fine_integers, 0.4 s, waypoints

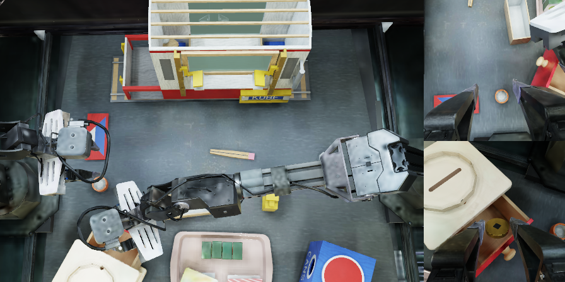R -112 220 131, -29 71 -65, 93 38 1, 29. L 34 248 180, 0 -57 -82, -100 -1 1, 43. Camera -147 20 976, 26 -1 -96, -2 -100 0
-11210,21971,13052,-13094,-19540,-6142,2913,3390,24761,17999,18837,-18621,5775,4310

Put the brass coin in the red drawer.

-12019,21939,12871,-13070,-19474,-6014,0,3390,24761,17999,18857,-18633,5752,4342
